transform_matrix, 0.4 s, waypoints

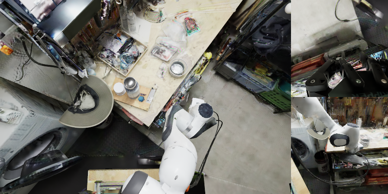R 480 -342 -48, 2 -1 -100, -49 87 -1, 40. Camera 369 -73 1013, 23 0 -97, -1 -100 0
matrix: -0.870 -0.493 0.016 0.480 -0.493 0.870 -0.007 -0.342 -0.010 -0.014 -1.000 -0.048; gripper: 0.040

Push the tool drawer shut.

matrix: -0.867 -0.498 -0.002 0.472 -0.498 0.867 0.004 -0.344 0.000 0.004 -1.000 -0.049
